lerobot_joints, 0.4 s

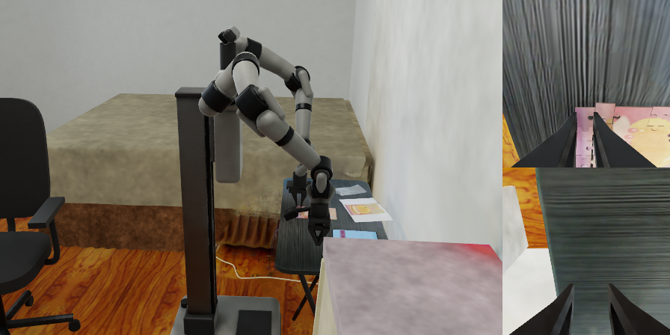R joints -48 72 -76 -91 -81 -44 -17, 345 -366 81, 1 0 -100, 5 100 0, 28. L joints -67 8 -121 -85 -120 -37 0, 301 48 16, 0 0 -100, 100 -4 0, 13. Torso joints 677. Base. Camera 208 -1732 822, -5 94 -34, 100 6 0
{"right_j1.pos": -47.8, "right_j2.pos": 71.6, "right_j3.pos": -75.6, "right_j4.pos": -91.3, "right_j5.pos": -81.3, "right_j6.pos": -43.7, "right_j7.pos": -16.8, "right_grip.pos": 31, "left_j1.pos": -67.1, "left_j2.pos": 7.5, "left_j3.pos": -120.5, "left_j4.pos": -84.8, "left_j5.pos": -120.5, "left_j6.pos": -37.3, "left_j7.pos": -0.4, "left_grip.pos": 15, "t1.pos": 676.8, "forward.pos": 0.0, "left.pos": 0.0, "turn_left.pos": 0.0}

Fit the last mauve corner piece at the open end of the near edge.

{"right_j1.pos": -47.8, "right_j2.pos": 71.6, "right_j3.pos": -75.6, "right_j4.pos": -91.3, "right_j5.pos": -81.3, "right_j6.pos": -43.7, "right_j7.pos": -16.8, "right_grip.pos": 30, "left_j1.pos": -67.1, "left_j2.pos": 7.6, "left_j3.pos": -120.8, "left_j4.pos": -84.8, "left_j5.pos": -120.6, "left_j6.pos": -36.6, "left_j7.pos": -0.4, "left_grip.pos": 31, "t1.pos": 676.8, "forward.pos": 0.0, "left.pos": 0.0, "turn_left.pos": 0.0}
